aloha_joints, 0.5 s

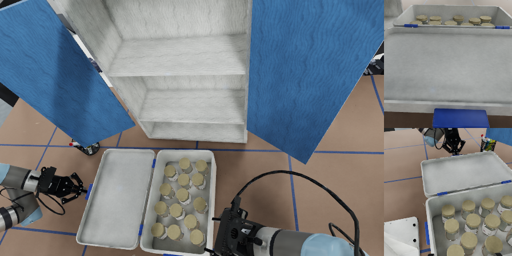R joints 11 -93 133 -41 91 8, 219 -126 272, 15 70 -70, 98 -21 0, 72. L joints -43 -93 -72 -203 -131 -6, 356 405 84, 0 -77 -64, -100 0 0, 0. Camera 149 -198 923, 51 20 -84, 10 -98 -18
[-0.746, -1.627, -1.259, -3.549, -2.282, -0.100, 0.00, 0.184, -1.622, 2.316, -0.709, 1.584, 0.139, 0.82]

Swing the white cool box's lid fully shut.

[-0.867, -1.530, -1.577, -3.344, -2.403, -0.127, 0.00, 0.184, -1.622, 2.316, -0.709, 1.584, 0.139, 0.82]
